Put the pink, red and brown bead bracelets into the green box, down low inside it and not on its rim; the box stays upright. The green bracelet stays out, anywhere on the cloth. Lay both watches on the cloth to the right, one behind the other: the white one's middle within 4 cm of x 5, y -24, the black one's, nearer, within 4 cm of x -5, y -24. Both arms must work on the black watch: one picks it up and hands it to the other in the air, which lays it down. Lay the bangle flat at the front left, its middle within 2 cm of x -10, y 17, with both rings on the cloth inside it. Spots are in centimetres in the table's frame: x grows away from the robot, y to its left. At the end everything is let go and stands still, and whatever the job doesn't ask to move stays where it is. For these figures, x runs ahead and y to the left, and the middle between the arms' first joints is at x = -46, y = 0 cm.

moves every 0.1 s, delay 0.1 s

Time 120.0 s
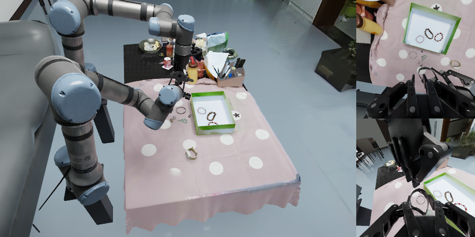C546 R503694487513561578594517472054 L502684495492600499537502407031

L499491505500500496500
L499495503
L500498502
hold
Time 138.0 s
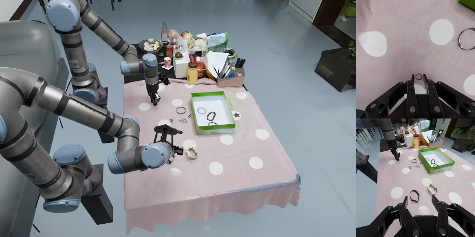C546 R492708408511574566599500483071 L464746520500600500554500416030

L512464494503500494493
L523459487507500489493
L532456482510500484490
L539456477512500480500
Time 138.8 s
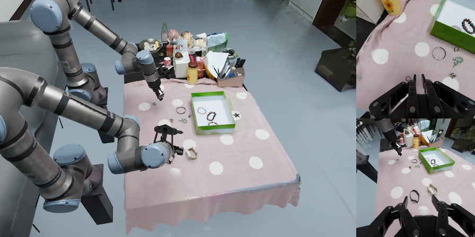C546 R492708408511574566599500483071 L476729513521597514554500416020

L516485491505500492500
L509491495502500496500
L505495497
L503497499
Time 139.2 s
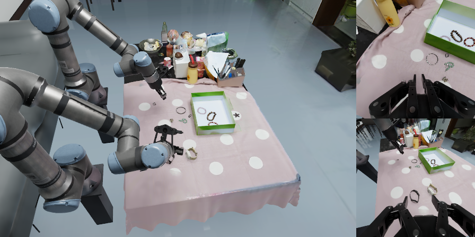C546 R492708408511574566599500483071 L481725511528594518554500416020

L502498499
hold
hold
hold
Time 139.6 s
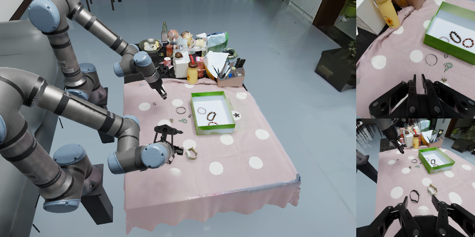C546 R492708408511574566599500483071 L481725510529594518554500416020

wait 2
L507501497501500499500
L529505489503500497500
L557513475505500494500
L582524459507500491500
L595536444508500488500
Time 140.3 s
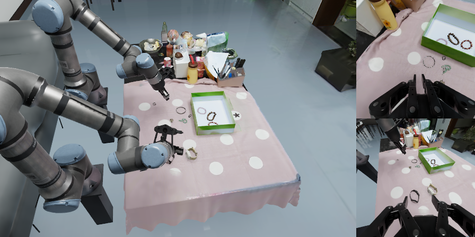C546 R492708408511574566599500483071 L488726508531593520554501416020

L593543437507500487500
L575541443506500489500
L551531459504500492500
L530520474502500495500
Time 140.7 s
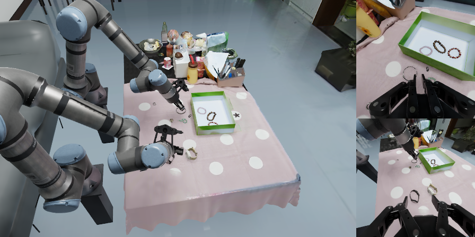C546 R492708408511574566599500483071 L509734495539588526554501416020

L515511486
L507505493
L503503497
L502501499
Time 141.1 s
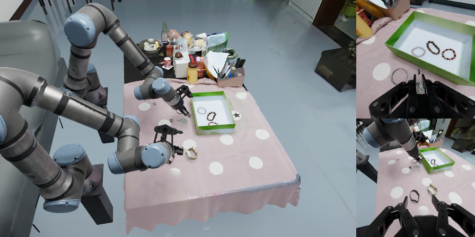C546 R492708408511574566599500483071 L514738490542587527554500416020

hold
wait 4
L501503502500502500500
L503507503500503500500
L504510504500504500500
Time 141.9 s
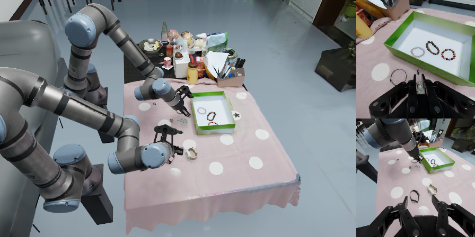C546 R492708408511574566599500483071 L515738490543586527553500415020

L505514504500505501500
L506515504500504501500
L506515504
L505514504
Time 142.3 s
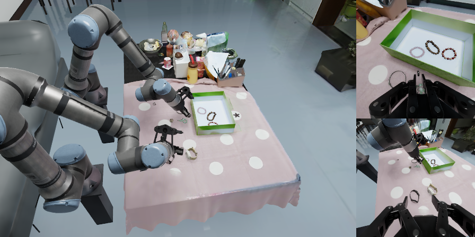C546 R492708408511574566599500483071 L516741491543587525550500414020

L505511503
L504509502
L504507502
L503505501500500500481
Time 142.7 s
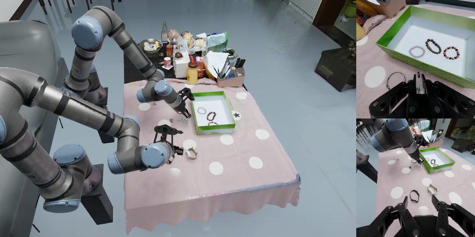C546 R492708408511574566599500483071 L517744492543587525549500413020

L502503501500500500481
L501502501500500500481
hold
L500501500500500500488
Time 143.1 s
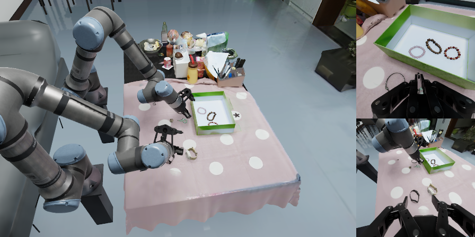C546 R492708408511574566599500483071 L518744492543587525549500413009

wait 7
L500493500
L500487500
L494475502498500503497
L489464504496499505497
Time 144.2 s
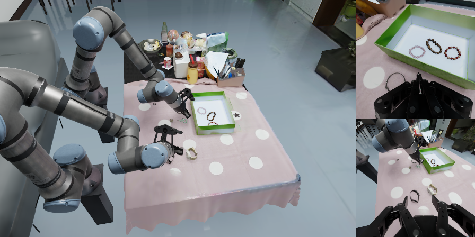C546 R492708408511574566599500483071 L518744492543587525549500413004

L477459510493499511497
L467457514490498516497
L458457517488498520497
L453457519487498522497
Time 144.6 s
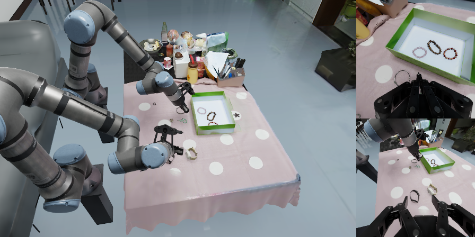C546 R492708408511574566599500483071 L513735494536591521550500413004

L457463517488498520497
L463468515490498517497
L474477510493499512497
L484485507495499507497
